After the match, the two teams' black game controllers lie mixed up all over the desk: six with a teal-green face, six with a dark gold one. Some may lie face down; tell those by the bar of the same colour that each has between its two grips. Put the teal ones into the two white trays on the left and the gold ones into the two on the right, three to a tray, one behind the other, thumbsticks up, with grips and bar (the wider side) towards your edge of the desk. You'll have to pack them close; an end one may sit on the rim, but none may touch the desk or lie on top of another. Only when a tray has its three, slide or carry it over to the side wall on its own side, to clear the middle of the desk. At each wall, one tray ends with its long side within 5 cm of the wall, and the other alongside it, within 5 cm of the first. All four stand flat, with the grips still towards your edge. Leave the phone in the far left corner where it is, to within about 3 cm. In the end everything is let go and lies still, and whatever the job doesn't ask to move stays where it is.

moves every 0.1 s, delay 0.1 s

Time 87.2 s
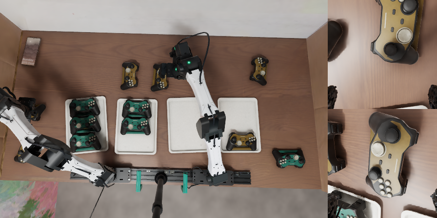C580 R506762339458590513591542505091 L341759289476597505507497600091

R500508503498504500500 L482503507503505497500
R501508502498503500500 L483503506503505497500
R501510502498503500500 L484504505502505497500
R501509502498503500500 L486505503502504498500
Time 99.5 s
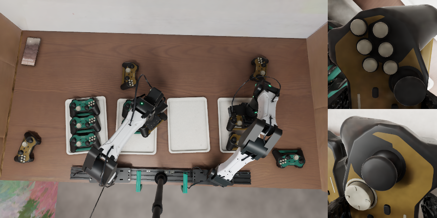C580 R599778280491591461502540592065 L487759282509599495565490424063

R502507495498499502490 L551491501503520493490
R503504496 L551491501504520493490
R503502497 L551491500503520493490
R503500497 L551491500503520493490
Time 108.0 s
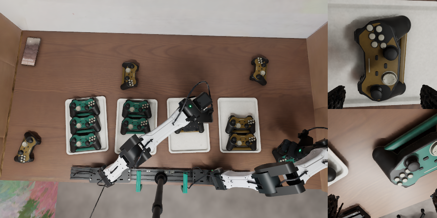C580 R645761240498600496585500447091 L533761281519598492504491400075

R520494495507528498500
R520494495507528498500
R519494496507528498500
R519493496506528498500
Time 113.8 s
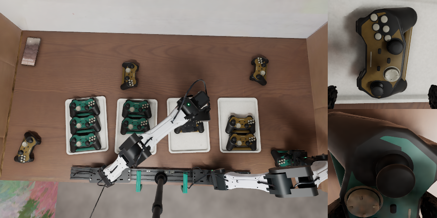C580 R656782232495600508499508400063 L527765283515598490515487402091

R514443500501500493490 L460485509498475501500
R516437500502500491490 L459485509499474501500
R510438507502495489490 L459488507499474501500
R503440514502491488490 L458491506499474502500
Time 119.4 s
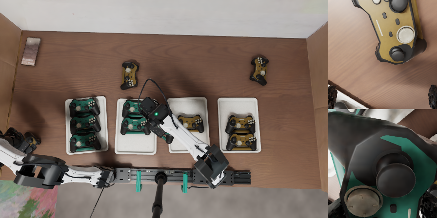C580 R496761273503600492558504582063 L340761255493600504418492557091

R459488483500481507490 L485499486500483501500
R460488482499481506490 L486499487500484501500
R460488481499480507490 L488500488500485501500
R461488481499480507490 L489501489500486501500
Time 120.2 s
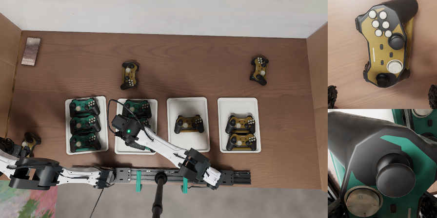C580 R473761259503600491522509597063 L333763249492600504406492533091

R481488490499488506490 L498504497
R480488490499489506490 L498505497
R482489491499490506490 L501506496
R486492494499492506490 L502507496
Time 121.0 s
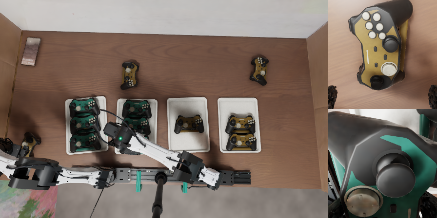C580 R467763254503599490509510599063 L331763249489599504406489532091

R490498498499495505490 L505510496
R492497498499496504490 L505509496
R493495499499496504490 L505509496
R494493501499497505490 L505509496
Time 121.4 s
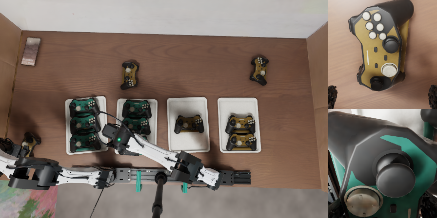C580 R466764253503599490506510599063 L331763249489599504406489532091

R494491501499497505490 L505509496
R494491501499498505490 L504506496
R495491501499498505490 L502503497
R495491502500499504490 L501501498
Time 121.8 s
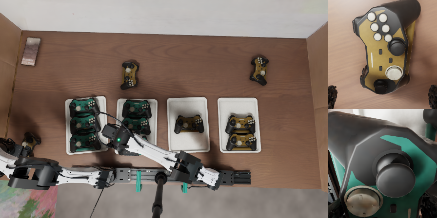C580 R465765253502599489504511599063 L333766248491600503406491531091

R496491502500499504490
R497492502500500503490
R497492502501500503490
R497492502
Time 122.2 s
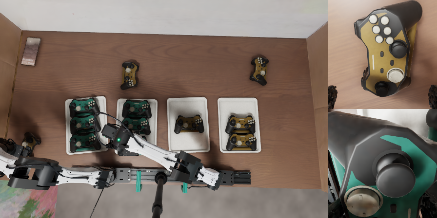C580 R464764252501599488503512599063 L333766248491600502405491531091

R498493501
R499494501
R500495501
R500495501
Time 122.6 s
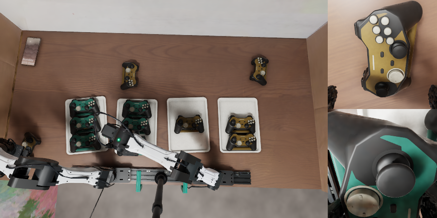C580 R464764252500599488503512599063 L333766248491600502405491531091

R500496501
R501498500
hold
hold
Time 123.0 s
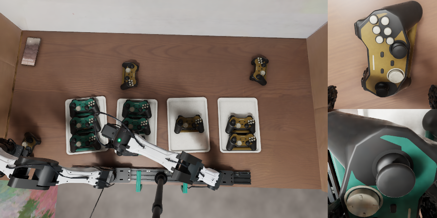C580 R464763253499599489503511599063 L333766248491600502405491531091

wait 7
R501509502
R500518503
R502523503
R505526503499499497490
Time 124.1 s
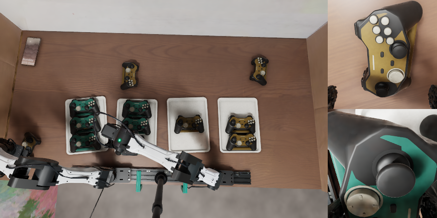C580 R462765253496599490502510599063 L333766248491600502405491531091

R505526504498500497490
R506527504498500496490
R507528504498499496490
R507530502498499495490
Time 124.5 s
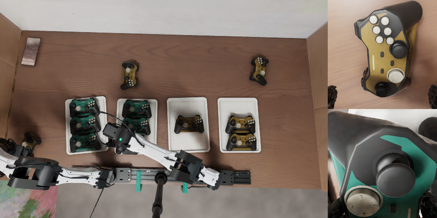C580 R462768255495599491503509600063 L333766248491600502405491531091

R508530502498499494490
R507529502497499494490
R508528502497499494490
R508530501497499494490
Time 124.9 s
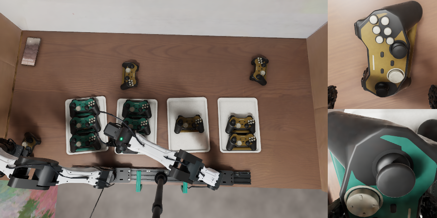C580 R461771255494599492502509600063 L333766248491600502405491531091

R508532501497499494490
R509530500497499493490
R509530500497499493490
R509530500497500493490
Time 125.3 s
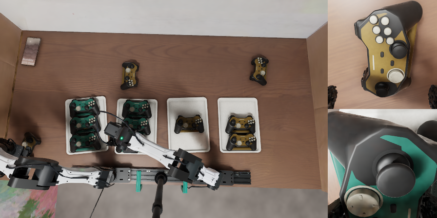C580 R461773256493599492502508600063 L333766248491600502405491531091

R509528500497500493490
R510527500497500493490
R509525500497500493490
R509524500497500494490
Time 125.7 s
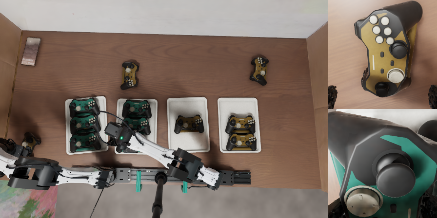C580 R461774256494599492502509600063 L333766248491600502405491531091

R509524500497499494490
R509524500497499494490
R508520499498499495490
R504511499499500497490
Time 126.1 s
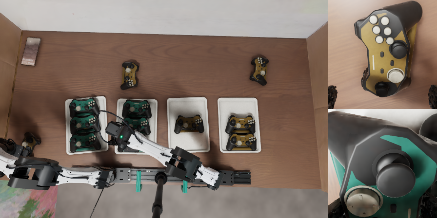C580 R463779256498599489502511599063 L333766248491600502405491531091

R501503499
hold
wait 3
R499502500499499500490 L498506500
R499504501 L497512500
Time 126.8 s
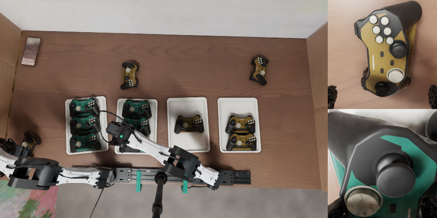C580 R464780256499599489502511599063 L332766248491600502406491531091

R498506501497499499490 L496521500
R497507502497499500490 L497529500500499498500
R495503502497500501514 L498533500500499497500
R494499502498500502514 L501536499499499495500
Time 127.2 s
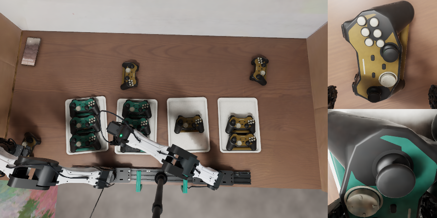C580 R464782256501599488502512599064 L330768249486599504406486531091

R494499501498500502512 L504533498499499494500
R495498501 L504530498499499495500
R495498500 L503527499499499495500
R495498500 L503527499499500495500
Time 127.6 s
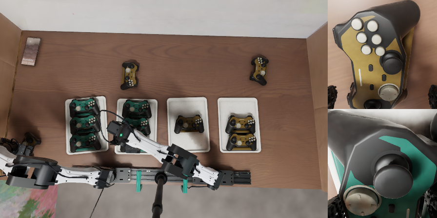C580 R464783256500599487502513599076 L329774249486599504406486530091

R495498500 L503525498499500495500
R497499500 L504524498499500495487
L504524498499500495487
L504524498499500495493
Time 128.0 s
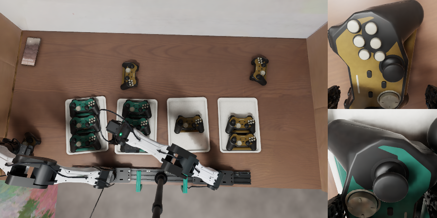C580 R463782256499599486501514599076 L329776249487599504406486530079

L504525498499500495500
L504524498499500495500
L504522498499500495500
L505520498499500495500
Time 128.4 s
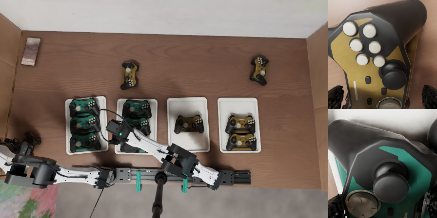C580 R463782256498599486501514599076 L329779249487599504406486530079

L504518498499500495500
L504518498499500495500
L504518498499500495500
L504517498499500496500
L503513499499500497460
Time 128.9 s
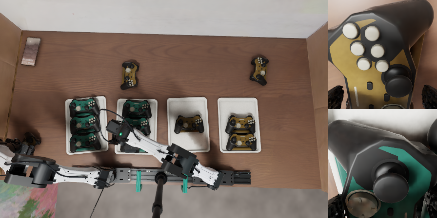C580 R463782256498599486501514599076 L330782249490599503405489530079

L501506499500500498460
L501503500500500499460
L500503500500500499460
L500503500500500499460
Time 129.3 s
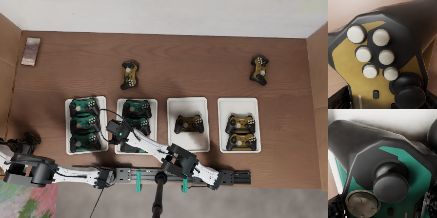C580 R463782256498599486501514599076 L330782249490599503405490530063

L500503500
L500503500
L500503500
L500503500
L500503500
L500503500
L500503500
L500503500
R500489501 L501492500
R500478501 L501481500
R499466503 L499467500
R499458504 L494454501501500503490
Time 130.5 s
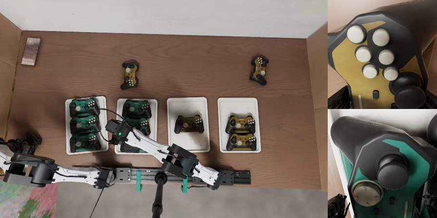C580 R464778256501599484502516599076 L333781248496600501405496530063

R505457509503502502500 L488444503502500506490
R511457512504504502500 L488439503502501508490
R522465518506507502515 L494440509502506509490
R528470523509510503515 L500441515502511509490
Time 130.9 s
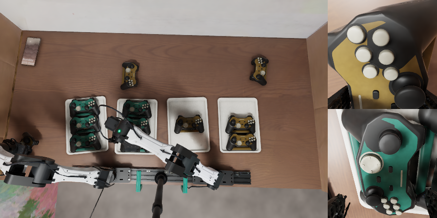C580 R467770258503599483506517598084 L333771248498600500405498531063

R537478524509512501508 L509449525501518509490
R542487523508513499500 L515458535501524510490
R543492522508513498500 L522466540500528509490
R543492521508513498500 L529473536499529507490
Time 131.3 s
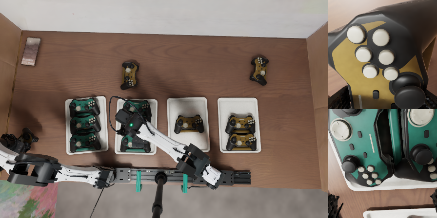C580 R479766266501599489517511598091 L338764256497600501412496548063

R542490521508514498500 L531478530498528506490
R542490521509514498500 L530479528498528506490
R542491521509514498500 L530478528499529507490
R543492521509514498500 L530478528499529507490
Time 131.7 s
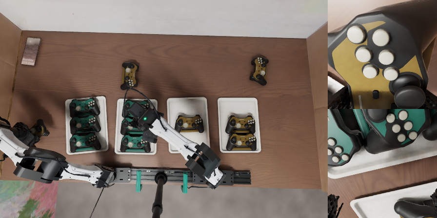C580 R490766272502600493529506596091 L348764264498600500426499568063

R543492521509514498500 L532478527499529507490
R544492520509514498500 L532479526500528507490
R544493520508513498500 L533480524500528506490
R544493519508513499500 L533480523500528506490
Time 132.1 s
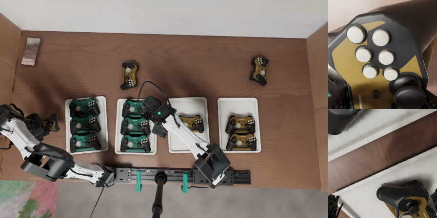C580 R504765280504600500543499590091 L361763274499600499451500587063

R543493519509513499500 L534480522500528506490
R543493518509512498500 L535481522500528506490
R543493518508512498500 L536481520501528506490
R543494518508512498500 L537482519501527506490
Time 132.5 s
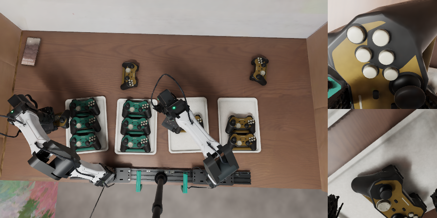C580 R517765287504600505556493582091 L373763281499600497477503597063

R543494518508511498500 L537482518501527505490
R543494517508511498500 L536482518501527505490
R543494517508510498500 L537483516502527505490
R543494516508510499500 L538483514502526505490
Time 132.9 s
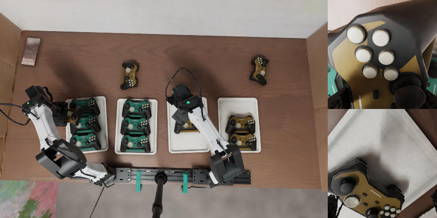C580 R531765295506599511568488573091 L386763287499600496504504600063

R542493516508510499500 L539483512502526504490
R542493515508510499500 L539483512502526504490
R541494515508510498500 L540484511502526503490
R541494514507510498500 L540485511502526503490
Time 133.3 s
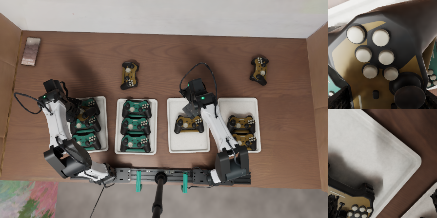C580 R544764302506598517577484562091 L400762291498600496530504595063

R541494514507510499500 L541485508502526503490
R541494515507510499500 L542485506502526503490
R540495516507510499500 L542484505502526502490
R538496517507510500500 L541484504503526502490
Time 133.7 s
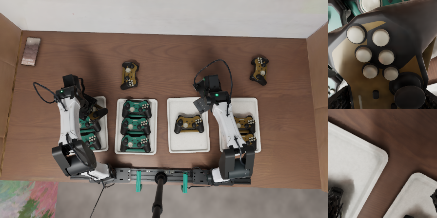C580 R556763307508597522583481552091 L412762294498600495551505586063

R538496518507510500500 L541485503503526502490
R537497520506510501500 L542485502503526501490
R536497522506510501500 L542485501503526501490
R535496523507510502500 L542485500503525500490
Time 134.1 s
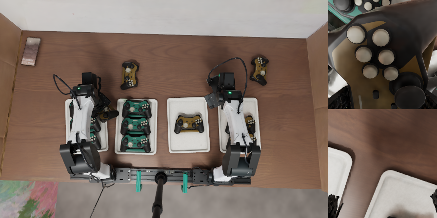C580 R570763313512596526589478539091 L426762296497600494572506569063

R534496523507510502500 L543485499503525500490
R534496522508510503500 L543485499503526499490
R534496523508510503500 L544485499503526499490
R534496522507510504500 L544485500504526498490
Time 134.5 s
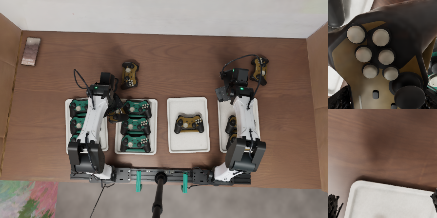C580 R585763320514594532594477526091 L442762294496600492589507546063

R534495523508510504500 L545485500504526497490
R534495524508511504500 L546485501504526497490
R533495523508512505500 L547486501504526496490
R533496524508512505500 L547487500503526496490
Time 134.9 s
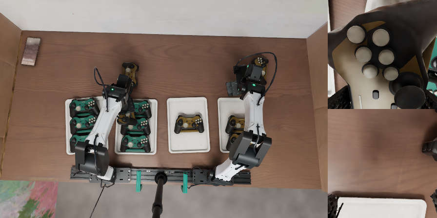C580 R598763327516592536597478514091 L456761293495600493598506521063

R532496523508512505500 L547488497502525496490
R531496522508511505500 L547488496502526496490
R528495520508510505500 L547488494502526495490
R526495519508510505500 L547488493502526495490
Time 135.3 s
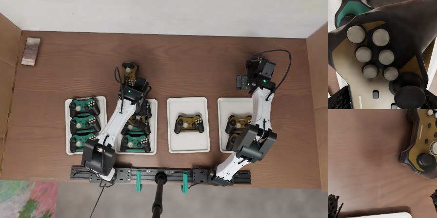C580 R610763333517590540598481502091 L469761290495600493600505495063

R523495518507509505500 L547487492502526495490
R521496517507508505500 L548487490502527494490
R519496515506508505500 L548487489502527494490
R517497513505507505500 L547487487502527494490
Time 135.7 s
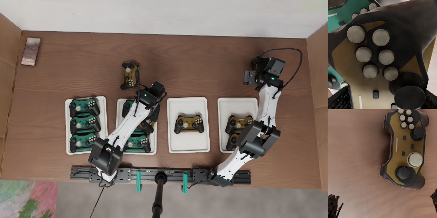C580 R618762338518588544598484493091 L483761286495600492595502469063

R515497512505507504500 L547488486502527494490
R513498510504507504500 L546488484501527494490
R512500509504506504500 L546487483501528494490
R511501509503506504500 L545487482501528493490
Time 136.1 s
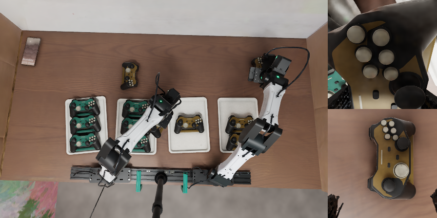C580 R624762341518586547598486487091 L496762281495600492584500445063

R509504507503505504500 L545487481501528493490
R507505506503504503500 L545487479500528493490
R504506504502503503500 L545487477500529493490
R503506505503503502500 L544487475500529493490
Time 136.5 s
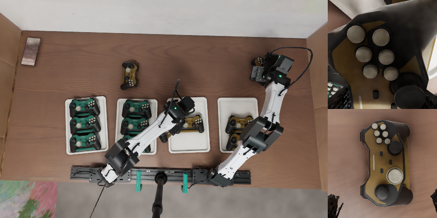C580 R626764342518586547598488485091 L509762274496600492565497424063

R502506505503503502500 L543486474500529492490
R500507503502503502500 L542486473500529492490
R499508500500502503500 L541486472500529492490
R498508499500502503500 L538487472500527493490
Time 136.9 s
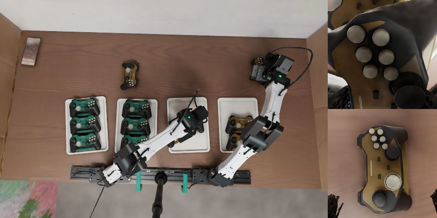C580 R627765344519585549598488484091 L520762266497600491541494409063

R498507499500502502500 L529487479500521493490
R498505499 L525487481500518493490
R499505498 L523486483500517494490
R498505498 L523486482500516494490
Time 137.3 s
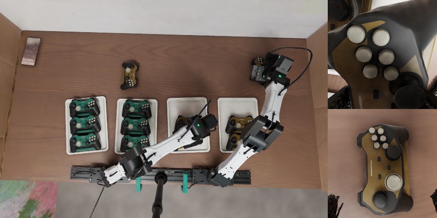C580 R627765344519585549598488483091 L527762261497600491524492403063

R498505498 L520487483500514494490
R498504498 L516490487500512494490
R498502499 L514492490500509494490
R499501499 L513494492500508494490
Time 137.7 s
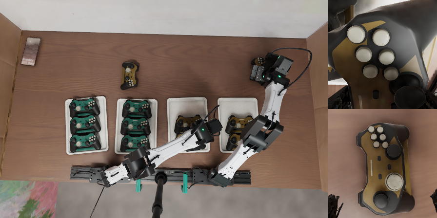C580 R627766344518586548598490482091 L530763257496600491514491401063

L513495491500508495490
L513496490500508495490
L512498490499507495490
L511495491500506495490
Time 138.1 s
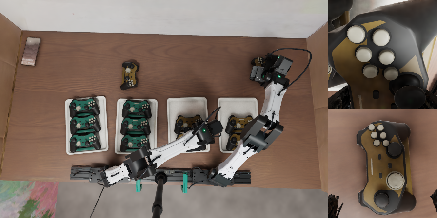C580 R627767343518586548598490482091 L531764257497600491510491401063

L508493491499505496490
L506493491499504497490
L506493491499504497490
L506492492499503496490
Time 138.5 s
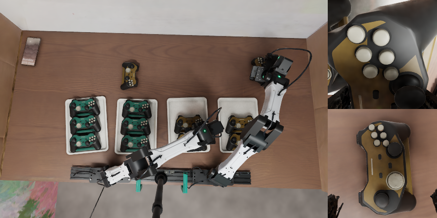C580 R627767343518586548598490482091 L532765257498600491508491401063

L506491492500503496490
L506491493500503497490
L503491495500502497490
L502491498
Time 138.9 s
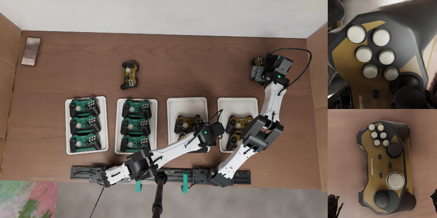C580 R627767343518586548598490482091 L533765255498600490505490401063

L501492500
L501492501
L500493501
L500495501
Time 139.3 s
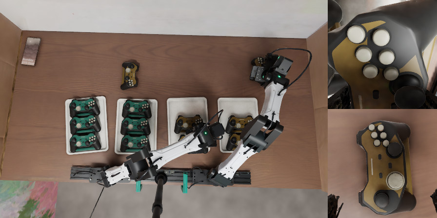C580 R627767343518586548598490482091 L534764254500600490504490401063

L500497501
hold
L499502501
hold
